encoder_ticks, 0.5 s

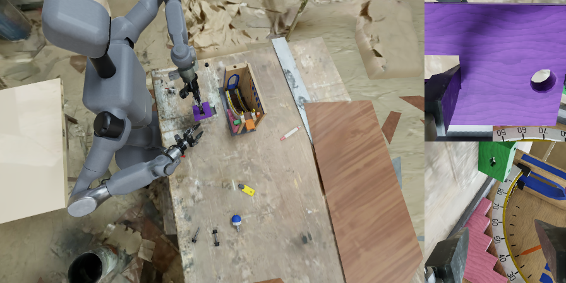R joints -117 37 55 132 -80 23 11, 348 -155 90, 65 70 -29, -21 53 82, 55. L joints -49 -55 69 -123 -7 4 55, 361 -62 153, 20 -44 -87, -11 88 -47, 74. Camera 379 -507 1088, 3 26 -96, 100 -8 1
721,2472,2676,3550,1143,2310,2169,55,1496,1428,2833,643,1965,2097,2677,74

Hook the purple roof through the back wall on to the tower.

721,2472,2676,3550,1143,2310,2169,56,1564,1424,2883,694,2073,2103,2582,33
